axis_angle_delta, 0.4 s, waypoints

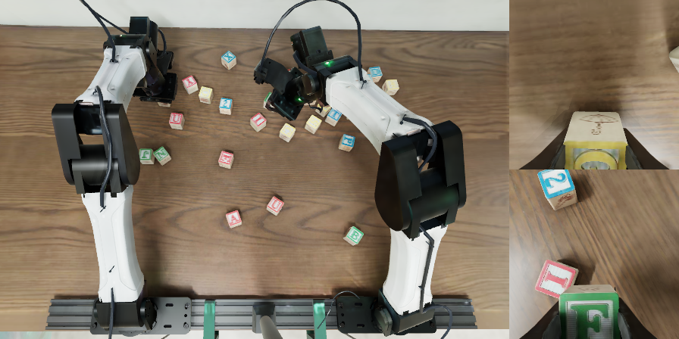R 475 -24 87, 26 45 -86, 88 -48 1, 30. L 523 257 19, 17 -1 -99, -9 -100 -1, 30. Camera 62 34 787, 32 -2 -95, 0 -100 2

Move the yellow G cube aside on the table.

right position: -6.6 -2.9 1.2; rotation: 0.00 0.05 -1.00 14.6; gripper: 1.4
left position: 0.3 0.4 2.0; rotation: 0.00 -0.89 0.45 1.6; gripper: 1.4
